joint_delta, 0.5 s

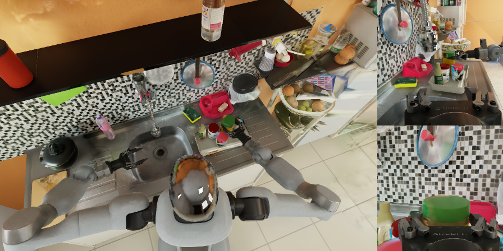R joints -61 17 -4 109 62 15 -3, 545 -241 132, 85 52 -7, 52 -86 1, 80. L joints 31 28 46 -120 -81 -32 48, 320 242 209, 46 -86 -21, -88 -47 0, 66. Camera -177 11 1243, 54 -1 -84, -5 -100 -2

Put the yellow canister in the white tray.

R500515494489488503496483 L500500500500500500500501
